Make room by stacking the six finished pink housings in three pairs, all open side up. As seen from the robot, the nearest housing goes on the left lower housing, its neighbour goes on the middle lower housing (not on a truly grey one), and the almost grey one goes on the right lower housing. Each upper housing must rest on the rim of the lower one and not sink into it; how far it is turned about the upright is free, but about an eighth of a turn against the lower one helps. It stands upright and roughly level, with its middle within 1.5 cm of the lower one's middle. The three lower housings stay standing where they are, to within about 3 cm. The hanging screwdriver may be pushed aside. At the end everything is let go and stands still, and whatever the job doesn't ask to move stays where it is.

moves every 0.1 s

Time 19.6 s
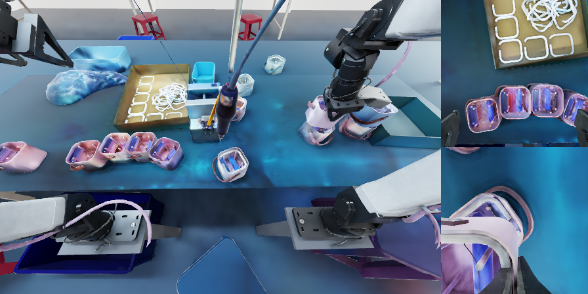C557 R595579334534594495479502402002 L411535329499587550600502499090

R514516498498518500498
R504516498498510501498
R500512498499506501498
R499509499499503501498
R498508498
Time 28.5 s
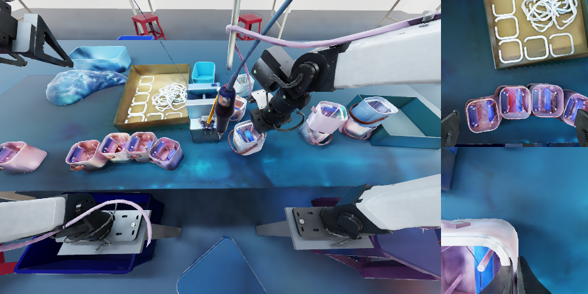C557 R533585328490595530593499536002 L411535329499587550600502499090

R498488504
R498489504
R499492503
R500495501
R500496500
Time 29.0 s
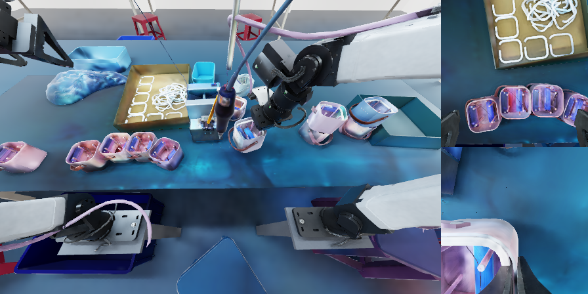C557 R532583329489595530593500536002 L411535329499587550600502499090

R499496500
R499496501
R499497501
R499497501
R499498501
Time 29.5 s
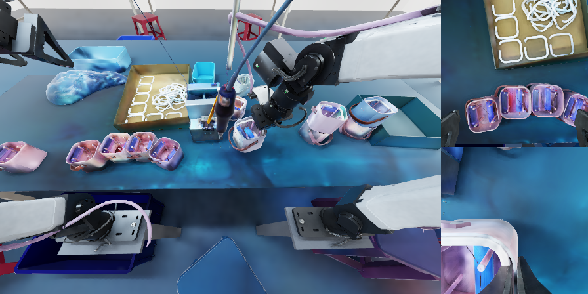C557 R532583329488595531593500536002 L411535329499587550600502499090

hold
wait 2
R498493511
R497487521500501500498
R495486544500503500498
R495495559498504498498
